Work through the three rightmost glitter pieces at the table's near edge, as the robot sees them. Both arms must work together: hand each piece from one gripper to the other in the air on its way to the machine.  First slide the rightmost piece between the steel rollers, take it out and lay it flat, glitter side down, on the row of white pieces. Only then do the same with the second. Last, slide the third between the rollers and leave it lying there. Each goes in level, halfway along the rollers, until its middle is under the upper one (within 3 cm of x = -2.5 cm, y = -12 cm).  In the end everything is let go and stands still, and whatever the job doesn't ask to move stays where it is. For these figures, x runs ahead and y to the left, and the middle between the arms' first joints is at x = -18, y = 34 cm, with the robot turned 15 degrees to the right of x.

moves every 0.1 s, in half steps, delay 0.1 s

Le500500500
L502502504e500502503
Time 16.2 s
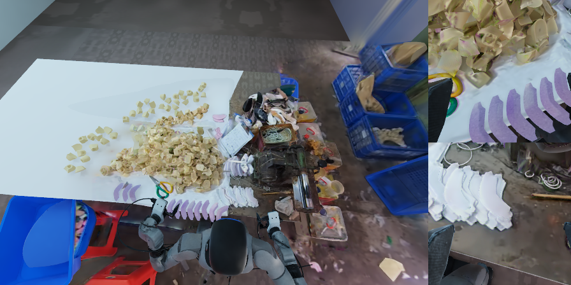C562 R566738271487562577599500517083e575691192 L444718282538557573590496457082e440717217

L504506508e500502503
L508508516501502498500e501504506
L512510521504502498500e502506507
L515512526505504496500e504510511
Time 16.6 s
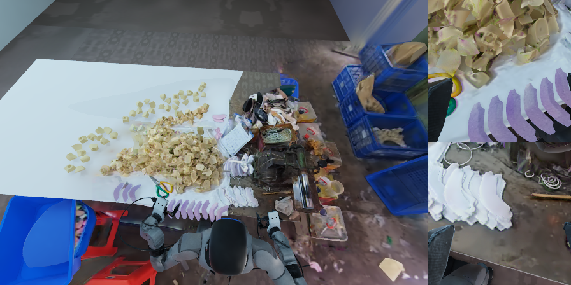C562 R566738271487562577599500517083e575691192 L444720284538557573590495457082e440717218

L520514530505504496500e503510512
L525516534505504496500e504510515
L531516536506504495500e504512515
L536518539506504495500e507514518
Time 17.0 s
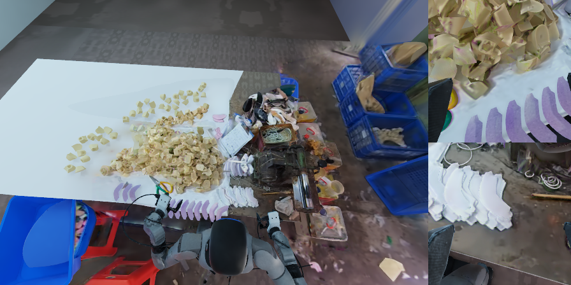C562 R566738271487562577599500517083e575691192 L447723289540555574590494456082e441719220

L540518543508504493500e506514519
L546518545508504493500e507514520
L551516546509504492500e507514520
L558516546508502489500e508514523
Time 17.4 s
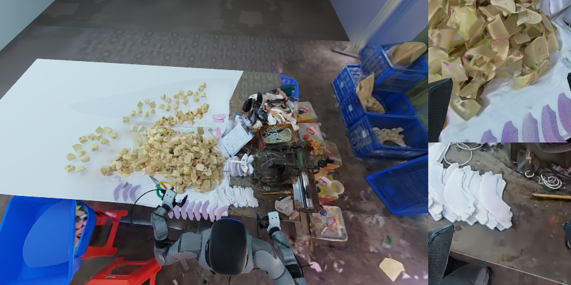C562 R566738271487562577599500517083e575691192 L453726296542551575589493455082e442721223

L564516545507502488500e509514524
L570514543507502488500e511516526
L573512540505502486500e512516527
L575512537505500486500e512514527
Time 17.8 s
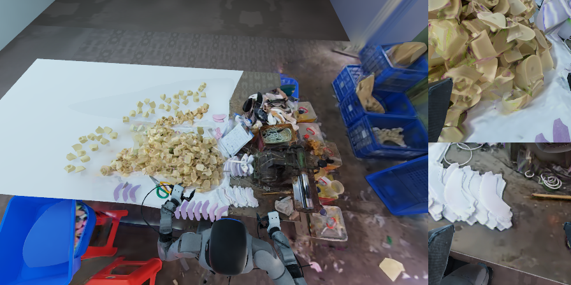C562 R566738271487562577599500517083e575691192 L463730304544546577589488456082e444724227

L580510533504500485500e512514527
L584510528502500484500e514514528
L586510522499498484500e514512531
L585512517496498485500e516512529
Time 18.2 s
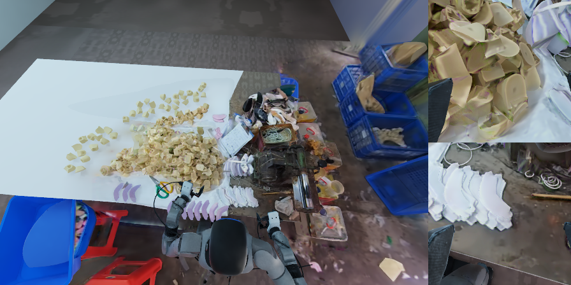C562 R566738271487562577599500517083e575691192 L475734309546543578589482458082e446726231

L586514509492498487500e514512531
L585516504490498487500e516510532
L585518494487498490500e517510530
L582520487486498492500e517508530
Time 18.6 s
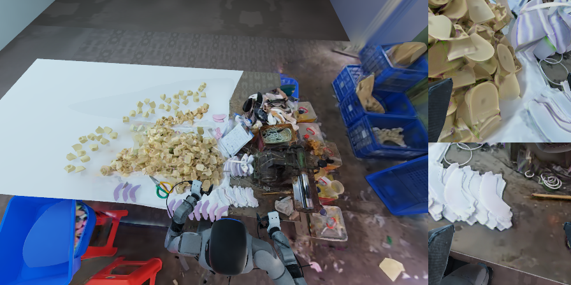C562 R566738271487562577599500517083e575691192 L488739311545545577589474463082e449728236

L577520481484498495500e517508530
L574522475481498498500e517506530
L570526467480500500500e518506529
L563528460479502504500e518504526
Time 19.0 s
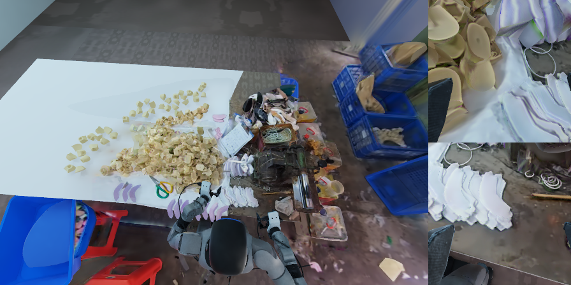C562 R566738271487562577599500517083e575691192 L499745308543554573590470469082e451729241

L555528456480502507500e516504525
L549526454480502510500e517504528
L542528451479502514500e516502525
L534528448481504516500e516502525
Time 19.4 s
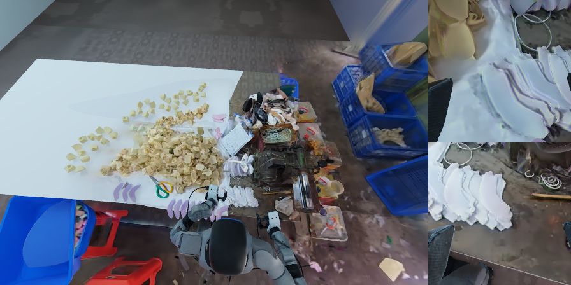C562 R566738271487562577599500517083e575691192 L506752300537566565593473474082e454730244

L527526448483504520500e516502522
L521522448486506519500e514502521
L516518452486506519500e514500521
L511516456487506520500e513500520
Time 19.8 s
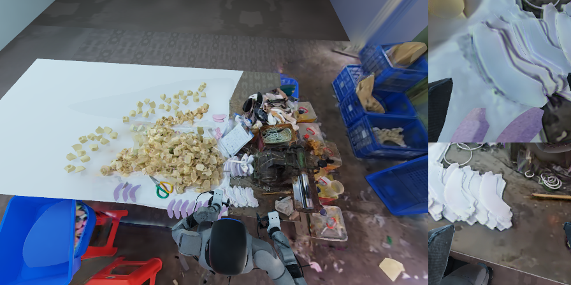C562 R566738271487562577599500517083e575691192 L509758292528578556596483476082e456730248

L507514460490506520500e514500518
L503510462491506518500e511500516
L501508468494506515500e508500513
L502504474495506514500e509500512
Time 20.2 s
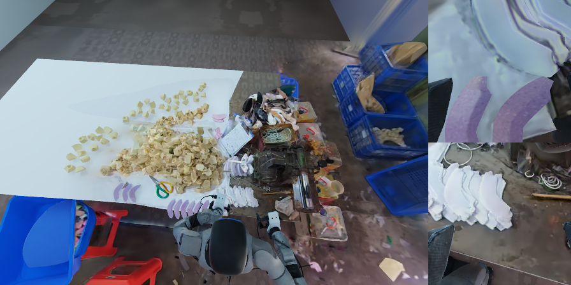C562 R566738271487562577599500517083e575691192 L508762285518585549597494476082e458730250

L504500481497506510500e509500512
L505496486498506506500e507500510
L506494492e504498508
L508492499e505500506
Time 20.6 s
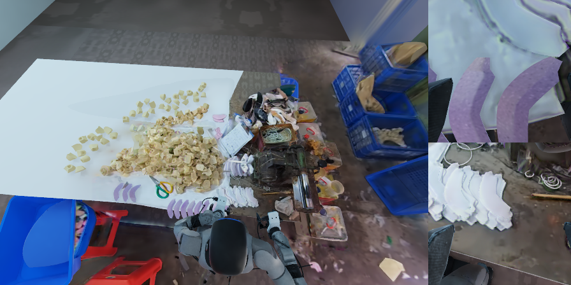C562 R566738271487562577599500517083e575691192 L507763281512588546597501474082e458730251

L510490503
L509490504
L509490504
L509490504
L509492502
L507494500
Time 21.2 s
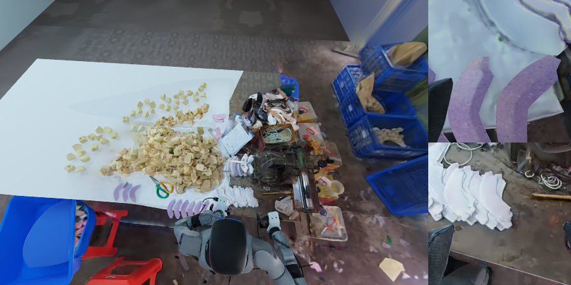C562 R566738271487562577599500517083e575691192 L508763281512588546596501473082e458730251

L504496501
hold
hold
hold
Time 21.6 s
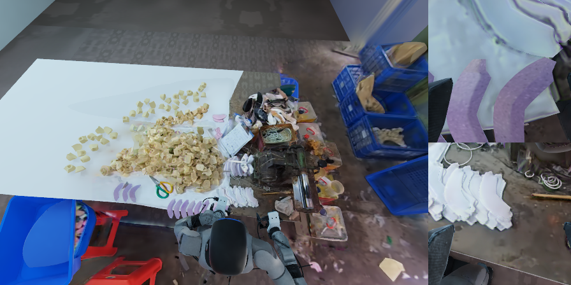C562 R566738271487562577599500517083e575691192 L508763281513587547596500473082e459730251

hold
L502504494499512502467
L504508491499524502466
L503510490499526502480
L501512488498526503500
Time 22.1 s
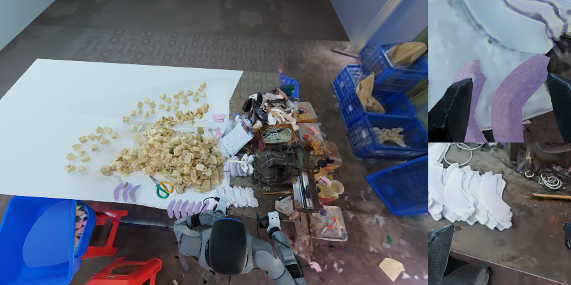C562 R566738271487562577599500517083e575691192 L510763280517587545594500465050e458729252

L503512490496526502500
L502512491496526502500
L499514492495524504500
L496514492496524505500
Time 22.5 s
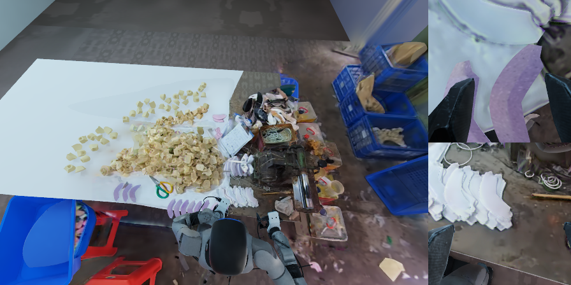C562 R566738271487562577599500517083e575691192 L511764279524588541587500450049e456728255

L498512493498522503500
L495510496498518503500
L496510499498518503500
L494512498499520504500
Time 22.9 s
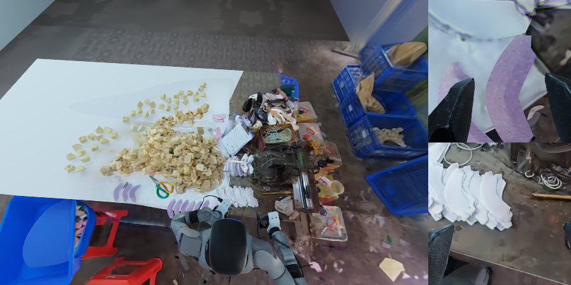C562 R566738271487562577599500517083e575691192 L512765277529589536579499438049e455726257

L494514498499524504500
L494510501499516504500
L493510502499518504500
L494510501499522504500
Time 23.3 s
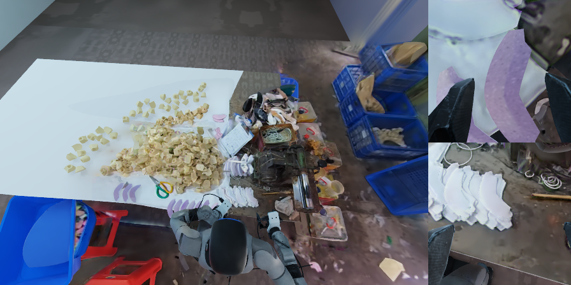C562 R566738271487562577599500517083e575691192 L512767276533589531570499428049e454724260

L493510502499522504500
L493512502498526506500
L492514504498530506500
L491512506501522506500
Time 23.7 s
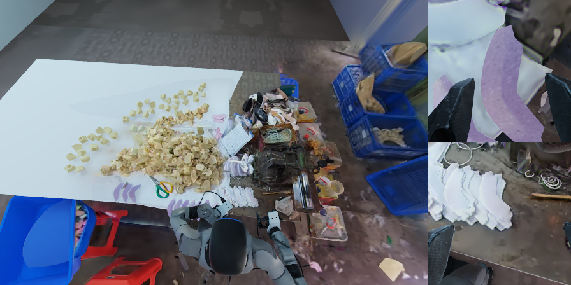C562 R566738271487562577599500517083e575691192 L513768275536590524557499418049e454722262

L491510506502510504500
L492506507
L493502510
L493502510
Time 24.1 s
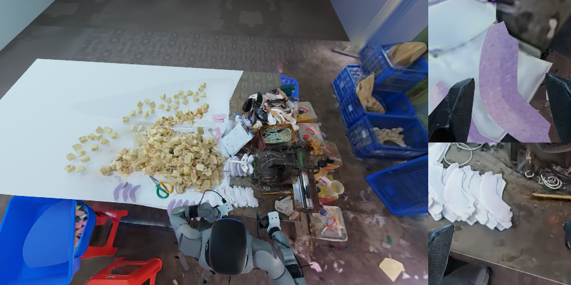C562 R566738271487562577599500517083e575691192 L513769275537590521550499413049e454721264

L493502510
L494500508
L497500508
L498500506
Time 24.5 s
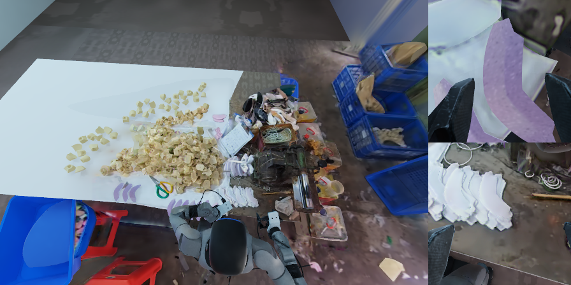C562 R566738271487562577599500517083e575691192 L512769275536591521550500414049e453720264

hold
hold
hold
R491506506505494494460 L499502502
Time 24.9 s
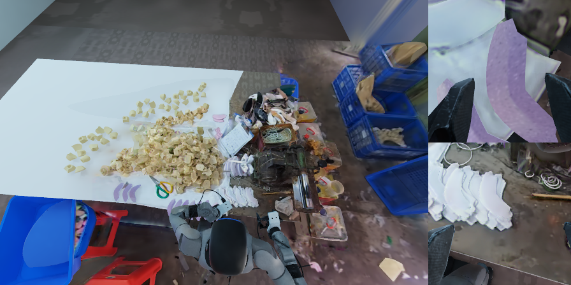C562 R566738271487562577599500517083e575691192 L512769276536591522551500414049e453720264

R480510510510488487460 L499504504500498500500
R475514514510486483469 L499506504
R481512508508488486488 L499506502
R480512507508488486500 L501506498
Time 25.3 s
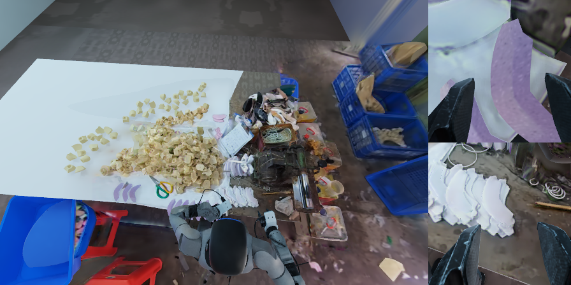C562 R563740273486559579597492523040e576694193 L512770277536591522551501414049e453720264

R477514510509486484500e510510513 L501508496
R472514514513482482500e512514517 L499510494
R469514512513480480500 L500510493
R470514510513482480500 L500512493
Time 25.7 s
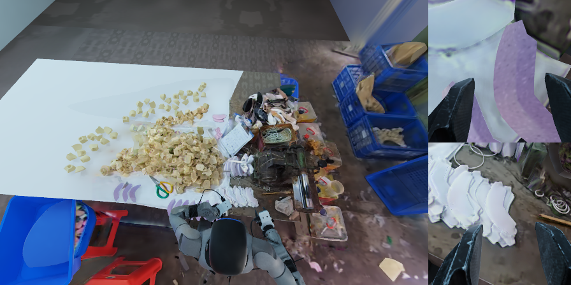C562 R559742275484555582593481531038e577697196 L512771277536590523552501414049e453720264

R470512510512482481500 L500512493
R470512510512480481500 L502508494
R468510509513480480500 L500508493
R471510508512482481500 L499508492
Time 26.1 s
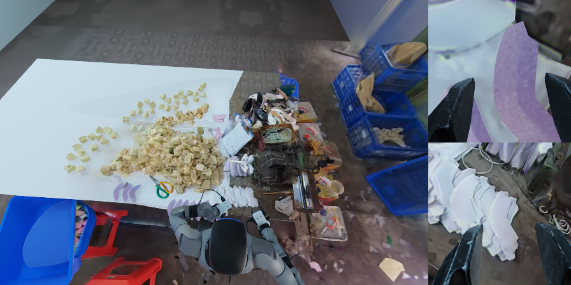C562 R555744277481551584586467539038e578700198 L512771278537590523552501414049e453720264

R468510509513480482500 L499506492
R467508510514480481500 L497508490
R470508507513482482500 L497508490
R470508507512480481500 L496506492496500502475
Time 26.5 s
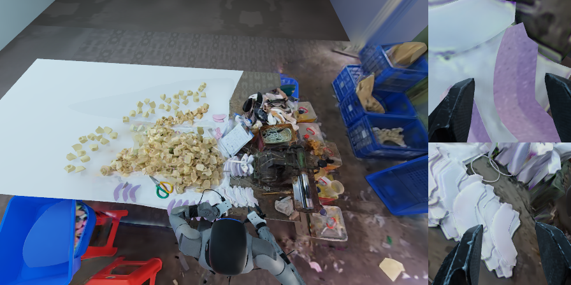C562 R550745279477546586576454545038e578704201 L512771278537590523552501414049e453720264

R468508509514478481500 L497506490496500502475
R471504508513482482500 L494506495498500503486
R471506506513482482500 L492506497499500504493
R467504508514480481500 L492506497499500504493
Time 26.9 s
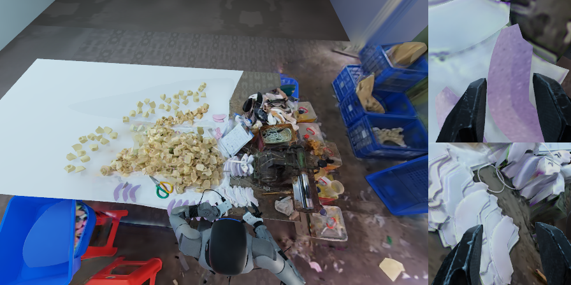C562 R545746281473542586565442549038e578707204 L513771277538590522552500414031e453721264

R472506507513482482500 L494506495499500504493
R471504506513480482500 L494496495
R468504509514478481500 L494488495
R471502508514482485500 L495486496
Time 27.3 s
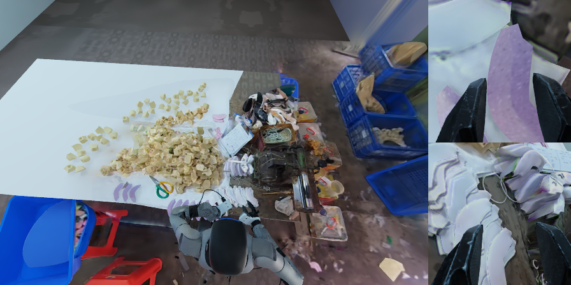C562 R541747283468539586552431550038e579709207 L512771277536590523552501415031e453721264

R475502504512484487500 L505480506500498493490
R476502502512484487500 L513476520504492485490
R474500505512484487500 L518474526506490482490
R476500505511486488500 L519476524506490482490
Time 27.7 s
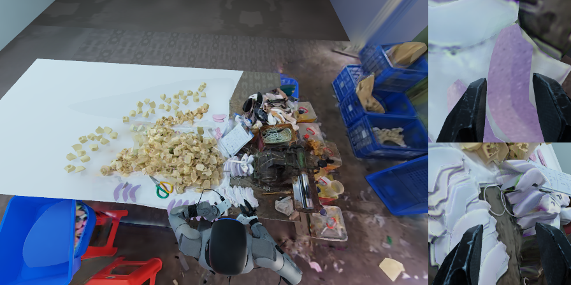C562 R538748284463536586541423549038e579711210 L512769278537590524554500416031e452720264

R476500505511486488500 L515478526506490485490
R476500505512484487500 L511476528505490486490
R474500505514482488500 L512476531504488485490
R476500505513484490500 L511478526502490487490
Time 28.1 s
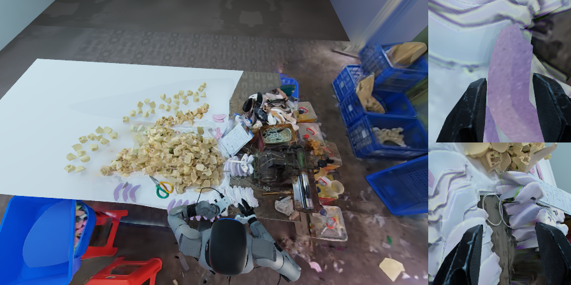C562 R534748285459533585530417547038e579713212 L513766283542586529559499420031e451720263

R478500503512486491500 L510478527504488488490
R478498503513486490500 L504480531503488490490
R476498505513486490500 L505478534503486490490
R478498503512488491500 L504480531502488491490
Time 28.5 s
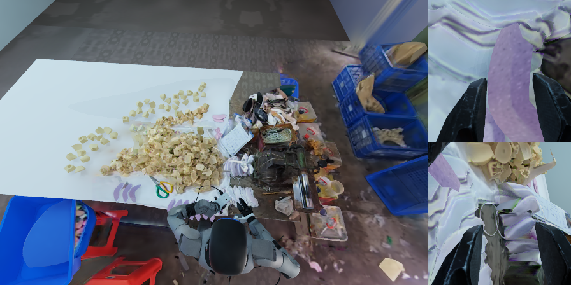C562 R532749286454530584521412543038e579714215 L514764288544583534564497424031e451719263

R480498503510488493500 L507478530502488491490
R482496501509490494500 L508476533502486491490
R483496502509490494500 L506476535502486491490
R484496501508492496500 L507478530502488491490
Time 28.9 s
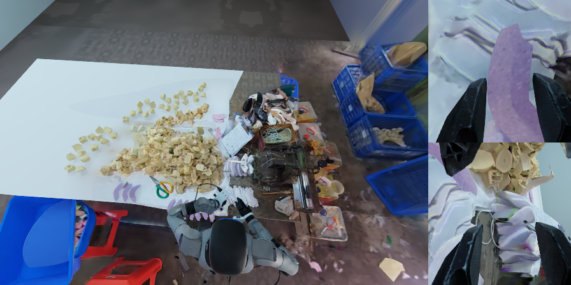C562 R529749287451528583514409539038e579715216 L513761292544582538570495429031e451719264

R486496502506492495500 L506476532502486491490
R487496500505494496500 L508474533502484491490
R489496502504494498500 L508474536499484492490
R490498503504496498500 L509476532500486493490
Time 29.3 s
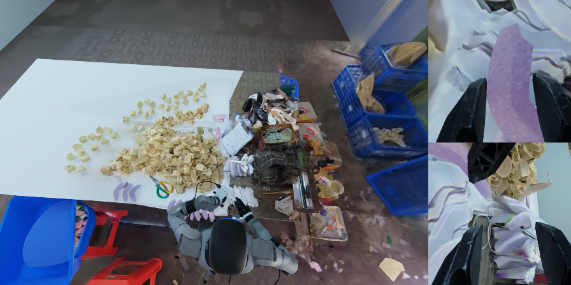C562 R528749287449527582510407536038e579715217 L513759297543581541575494435031e452718265

R490498503 L507476530499486494490
R490496500 L509474532499484494490
R493496500503496500500 L508474533496482495490
R492496501 L507476530496484495490
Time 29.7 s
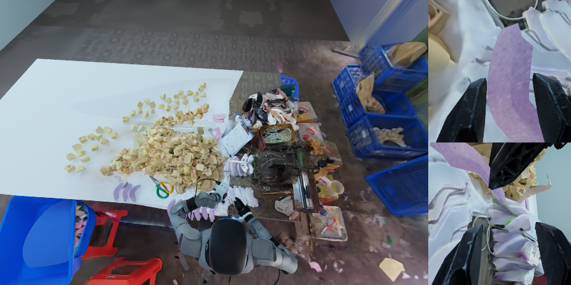C562 R527749287449527582508407536038e578716218 L514756302540581544581492441031e454718267

R492496501 L506480522499490494490
R494496501 L507480520499490494490
R496496499 L510478520498488496490
R497496500 L510476523498486496490
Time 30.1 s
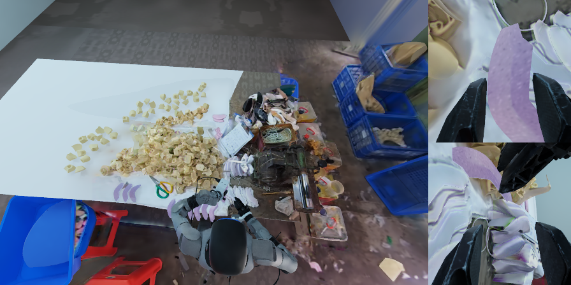C562 R527749287448526581508407535038e578716218 L514755305537581545585491447031e456718269

R497496500 L509478522498486496490e522508507
R497498500 L507478520498488496490e522510504
R497498500503498500500 L507480518497490498490
L504484515498490499490
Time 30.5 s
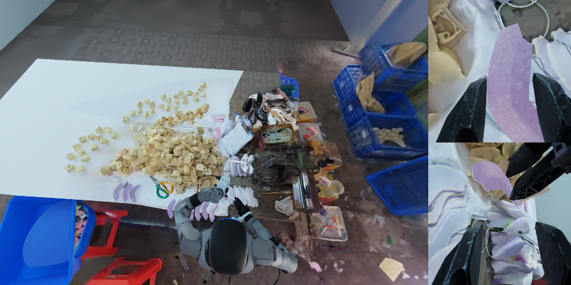C562 R526748287447526581508407535038e578716218 L515753308534582546588489454031e459718270

L504486511500494497490
R503504500 L507484510500494497490
L512480511498494496490
L510480513498492496490e524508501
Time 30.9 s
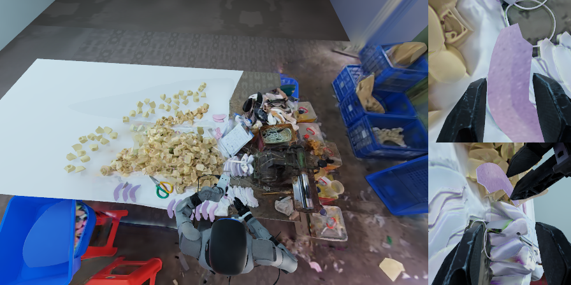C562 R526748287447525581507406534038e578716218 L514752309530583546590490458031e461719270

L512482511498492496490e526512499
L506484512500492497490
L500486513500492500490
L507484510498494499490
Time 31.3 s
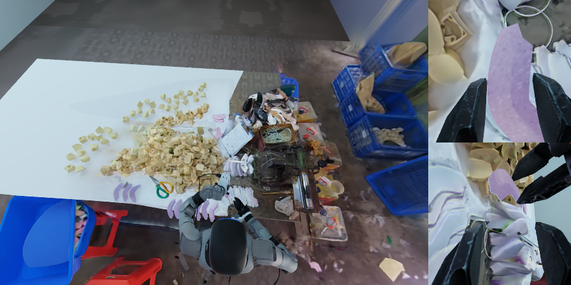C562 R526748287447525581507406534038e578716218 L515751311528584546592489463031e464720270

L511482508498494496490
L513482510498494496490e524506501
L511484508498492496490e526508499
L508484509500494497490
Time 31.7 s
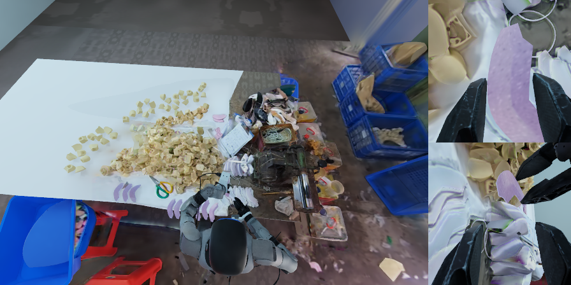C562 R526748287447525581507406534038e578716218 L516749311526585545594488467031e466720271

L502486511500492500490
L507488508
L509488504
L508488503
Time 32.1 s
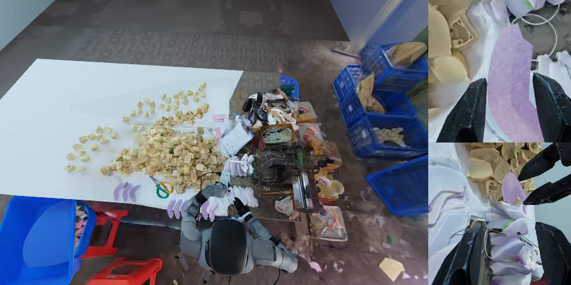C562 R526748287447525581507406534038e578716218 L515749313523586546595490471031e469721271

L510488503
L510488503
L509490502
L504494501
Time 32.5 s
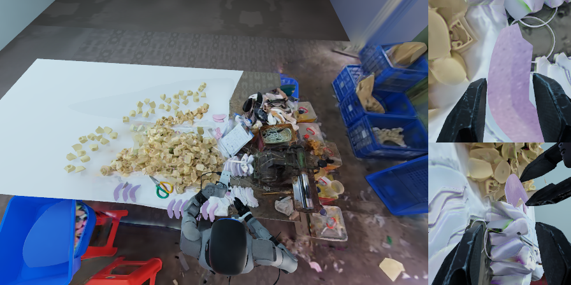C562 R526748287447525581507406534038e579716218 L516748313524586546595489471031e469720271

L503496500
hold
hold
hold
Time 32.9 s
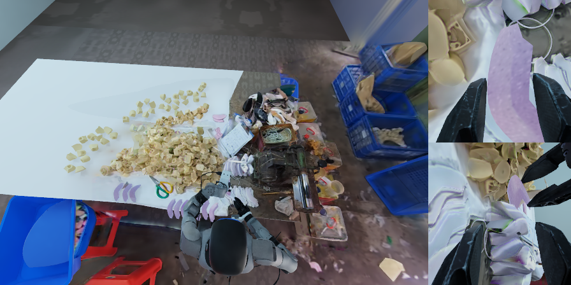C562 R526748287447525581507406534038e578716218 L516748313525585546595488471031e469720271

hold
R490502503512498494487
R482504507522496487487
R474506511530494483493
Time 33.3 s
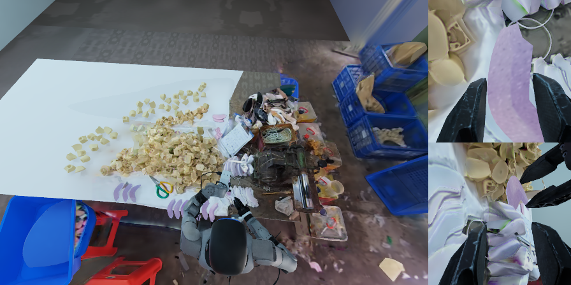C562 R526748288447523582506405530029e578717219 L516748313525585546595488471031e469720271

R474508511533494480500
R475508514532494481500
R478508513528496483500
R482506511522498487500
